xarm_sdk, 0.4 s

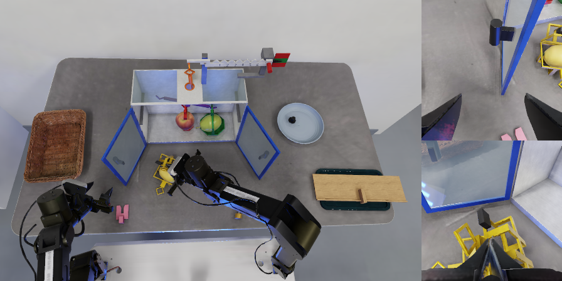R 317 70 115, 48 69 -55, 82 -57 0, 0. L 238 284 147, 71 -26 -65, -30 -95 6, 64. Camera 7 -18 1002, 42 -6 -91, -3 -100 5
right.set_servo_cartesian([316.7, 70.3, 114.7, 179.9, -56.6, 55.4])
right.set_gripper_position(0)
left.set_servo_cartesian([237.6, 284.1, 147.3, 175.0, -49.0, -13.7])
left.set_gripper_position(639)

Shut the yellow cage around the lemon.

right.set_servo_cartesian([276.1, 95.1, 73.2, 180.5, -56.7, 53.6])
left.set_servo_cartesian([282.2, 292.2, 170.2, 179.6, -58.1, -42.7])
left.set_gripper_position(644)
